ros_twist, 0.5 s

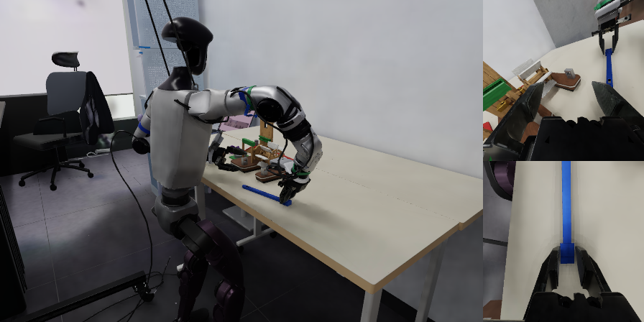R 179 -262 14, -6 41 -91, 99 16 0, 20. L 186 -31 69, 63 -77 -11, -73 -54 -41, 73. Camera -405 -848 424, 55 76 -33, 81 -59 0

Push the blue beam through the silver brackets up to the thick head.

right_twist: {linear: {x: -0.003, y: 0.000, z: 0.048}, angular: {x: 0.00, y: 0.00, z: 0.00}}
right_gripper: {position: 0.009}
left_twist: {linear: {x: 0.000, y: 0.000, z: 0.000}, angular: {x: 0.00, y: 0.00, z: 0.00}}
left_gripper: {position: 0.075}
